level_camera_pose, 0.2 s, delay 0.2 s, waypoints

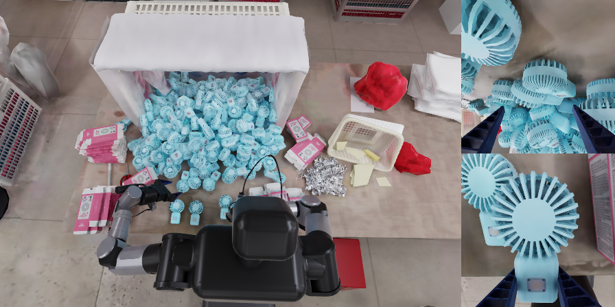R 44 1273 194, -11 99 11, 99 12 -9, 43. L -285 1265 360, 54 76 36, -69 16 70, 86. Camera 1348, 1 91 41, 100 -1 0
R511818298489599511599512491043 L429816340554576536431516570086

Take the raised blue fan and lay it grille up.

R512825296495599516600506495000 L429818341547580537429509570087
